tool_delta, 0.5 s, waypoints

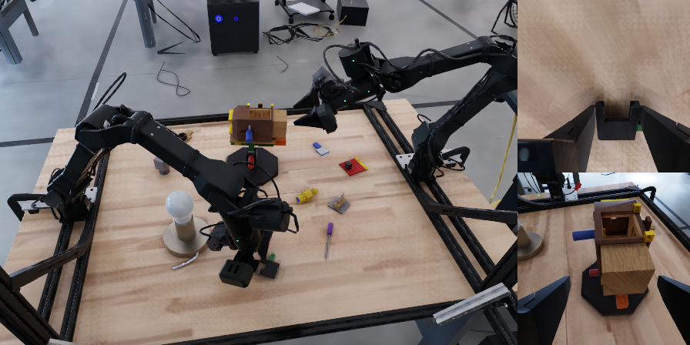R 100 524 771, -88 48 4, 7 3 100, 72. L 1 703 448, 26 96 -3, 38 -7 92, 35. Camera 726, 0 69 73, 100 0 0

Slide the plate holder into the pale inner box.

R516472496495504510501 L494505478498499500465
